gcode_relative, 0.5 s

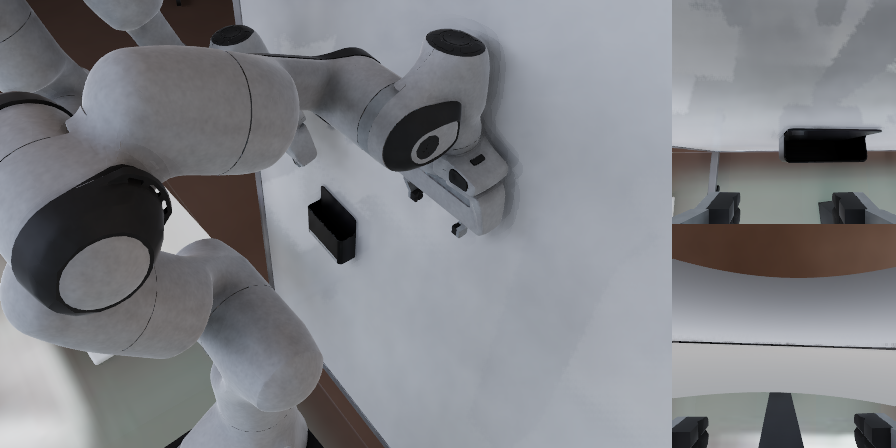R 337 -257 496, 4 -1 -100, -3 -100 1, 78. L 343 130 346, 26 -13 -96, -8 -99 12, 48. Camera -191 -673 1172, 43 53 -73, 78 -63 0

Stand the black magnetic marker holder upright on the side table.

T2 G91 G1 X10.3 Y-11.3 Z-41.4 A3.4 B-1.2 C0.5 S48.0
